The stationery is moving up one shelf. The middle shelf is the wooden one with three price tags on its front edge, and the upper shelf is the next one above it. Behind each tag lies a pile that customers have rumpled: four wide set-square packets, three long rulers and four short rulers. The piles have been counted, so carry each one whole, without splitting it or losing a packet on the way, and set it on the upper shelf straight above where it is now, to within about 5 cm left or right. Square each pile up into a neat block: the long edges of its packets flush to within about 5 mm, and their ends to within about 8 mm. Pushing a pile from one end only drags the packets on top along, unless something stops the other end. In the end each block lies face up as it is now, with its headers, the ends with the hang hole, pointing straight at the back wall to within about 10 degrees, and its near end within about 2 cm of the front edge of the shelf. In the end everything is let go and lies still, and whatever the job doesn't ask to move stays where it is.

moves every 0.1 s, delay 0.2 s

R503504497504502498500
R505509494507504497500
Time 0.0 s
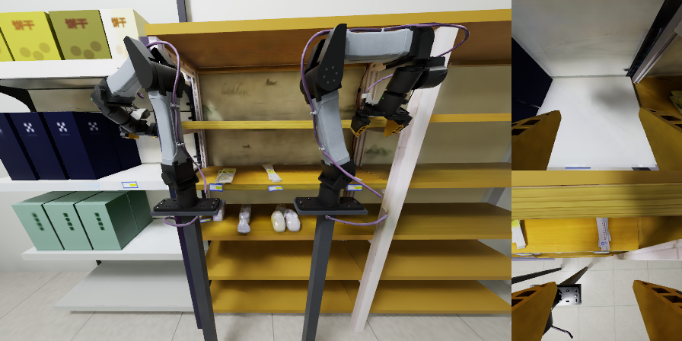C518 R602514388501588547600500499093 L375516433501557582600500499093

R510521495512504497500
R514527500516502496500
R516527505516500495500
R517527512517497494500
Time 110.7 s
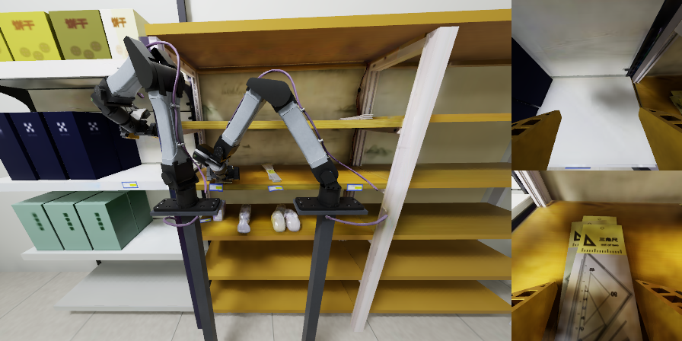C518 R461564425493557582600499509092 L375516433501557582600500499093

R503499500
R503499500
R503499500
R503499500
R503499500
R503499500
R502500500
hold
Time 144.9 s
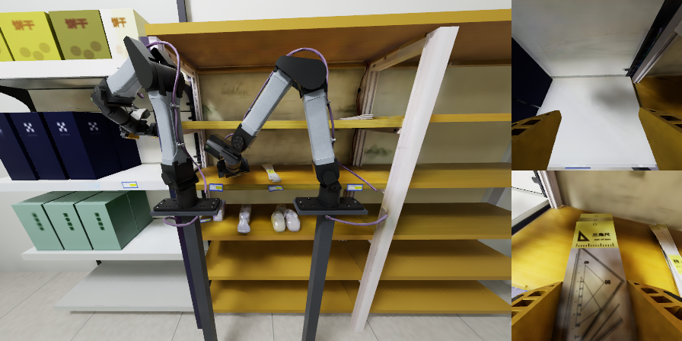C518 R477553411482553583595487529074 L375516433501557582600500499093

R500466472497475515490
R497465473497475516490
R496465473497474515490
R496466474497474515490
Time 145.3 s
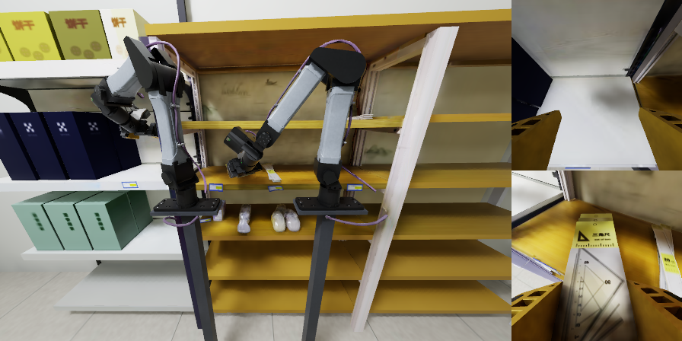C518 R485549404465556575587492548074 L375516433501557582600500499093

R495466473497474514490
R497466474497474513490
R499467472497474512490
R502469470497473510490
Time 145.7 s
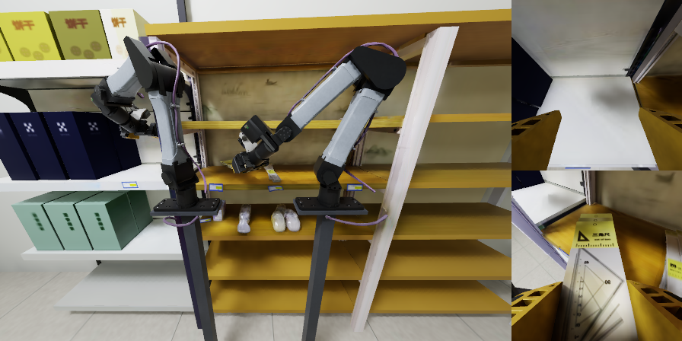C518 R488543398445555563576500565074 L375516433501557582600500499093

R503470468497473509490
R500466467498473511490
R497461466499474513490
R493459468500476514490
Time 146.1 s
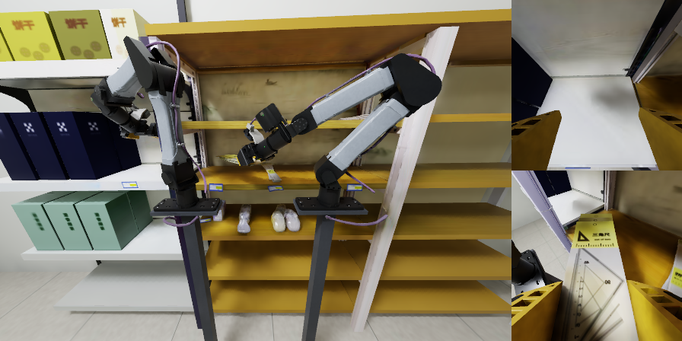C518 R492534391430553547559507580074 L375516433501557582600500499093

R490456470501478516490
R488460478501484515490
R488462484501488514490
R490470490501492511490
